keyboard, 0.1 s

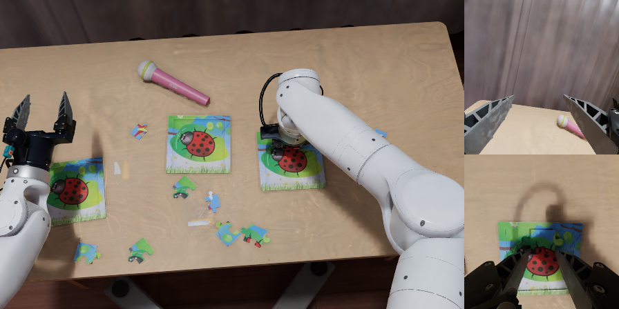R 136 1065 453, 6 100 7, 100 -6 5, 39. L -369 897 480, 5 -2 100, 96 -26 -5, 83. Camera 1091, 0 93 37, 100 0 0

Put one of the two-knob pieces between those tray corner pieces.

R> r1 w1 x4
